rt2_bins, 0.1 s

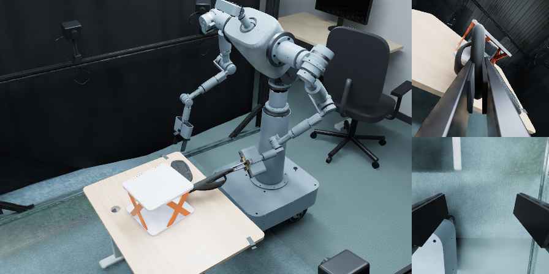R 402 -395 -62, 27 2 -96, 3 -100 -1, 88. L 398 169 127, 100 -7 -6, -2 -78 63, 6. Base. Head 0 70. Camera 1347 1432 1411, -44 -70 -56, -85 53 0

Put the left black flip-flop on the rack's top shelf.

0 128 128 128 128 128 128 3 120 125 139 155 121 123 255 128 128 128 128 128
